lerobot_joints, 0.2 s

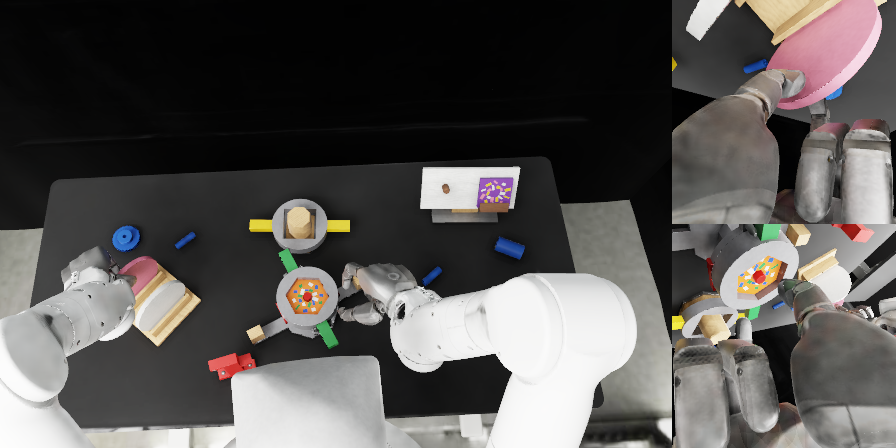R joints 149 -11 -80 128 -6 -47 5, 392 -73 179, 6 48 -88, -96 26 8, 39, tips -58 -67 200, -54 -115 198, -30 -76 98, -10 -80 91, 9 -86 81. L joints 134 -27 -89 96 -8 -30 -18, 506 367 124, 12 -12 -98, 61 79 -3, 8, tips -41 87 188, -41 103 188, -25 80 97, -5 82 92, 13 87 82. Camera 69 -34 1240, 41 -3 -91, -10 -99 -2
{"right_j1.pos": 149.1, "right_j2.pos": -11.3, "right_j3.pos": -79.6, "right_j4.pos": 128.3, "right_j5.pos": -6.5, "right_j6.pos": -47.2, "right_j7.pos": 5.1, "right_grip.pos": 41, "right_thumb_x.pos": -58.1, "right_thumb_y.pos": -66.9, "right_thumb_z.pos": 199.5, "right_index_x.pos": -53.6, "right_index_y.pos": -115.1, "right_index_z.pos": 198.4, "right_middle_x.pos": -30.0, "right_middle_y.pos": -75.9, "right_middle_z.pos": 98.0, "right_ring_x.pos": -9.8, "right_ring_y.pos": -79.9, "right_ring_z.pos": 91.5, "right_little_x.pos": 9.1, "right_little_y.pos": -86.0, "right_little_z.pos": 81.1, "left_j1.pos": 134.4, "left_j2.pos": -27.1, "left_j3.pos": -89.3, "left_j4.pos": 95.7, "left_j5.pos": -8.4, "left_j6.pos": -30.2, "left_j7.pos": -18.0, "left_grip.pos": 8, "left_thumb_x.pos": -40.7, "left_thumb_y.pos": 86.9, "left_thumb_z.pos": 187.7, "left_index_x.pos": -41.2, "left_index_y.pos": 102.6, "left_index_z.pos": 188.1, "left_middle_x.pos": -24.8, "left_middle_y.pos": 79.9, "left_middle_z.pos": 96.5, "left_ring_x.pos": -5.0, "left_ring_y.pos": 82.0, "left_ring_z.pos": 91.7, "left_little_x.pos": 13.4, "left_little_y.pos": 87.2, "left_little_z.pos": 81.7}

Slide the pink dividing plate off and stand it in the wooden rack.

{"right_j1.pos": 149.1, "right_j2.pos": -11.3, "right_j3.pos": -79.6, "right_j4.pos": 128.3, "right_j5.pos": -6.5, "right_j6.pos": -47.2, "right_j7.pos": 5.1, "right_grip.pos": 45, "right_thumb_x.pos": -57.8, "right_thumb_y.pos": -67.5, "right_thumb_z.pos": 199.4, "right_index_x.pos": -53.2, "right_index_y.pos": -114.4, "right_index_z.pos": 198.2, "right_middle_x.pos": -30.0, "right_middle_y.pos": -75.8, "right_middle_z.pos": 98.1, "right_ring_x.pos": -9.8, "right_ring_y.pos": -79.9, "right_ring_z.pos": 91.5, "right_little_x.pos": 9.1, "right_little_y.pos": -86.0, "right_little_z.pos": 81.1, "left_j1.pos": 133.8, "left_j2.pos": -27.1, "left_j3.pos": -89.2, "left_j4.pos": 95.5, "left_j5.pos": -8.4, "left_j6.pos": -30.6, "left_j7.pos": -17.9, "left_grip.pos": 0, "left_thumb_x.pos": -40.6, "left_thumb_y.pos": 86.8, "left_thumb_z.pos": 187.7, "left_index_x.pos": -41.2, "left_index_y.pos": 102.5, "left_index_z.pos": 188.1, "left_middle_x.pos": -24.8, "left_middle_y.pos": 79.9, "left_middle_z.pos": 96.5, "left_ring_x.pos": -5.0, "left_ring_y.pos": 82.0, "left_ring_z.pos": 91.7, "left_little_x.pos": 13.4, "left_little_y.pos": 87.2, "left_little_z.pos": 81.7}
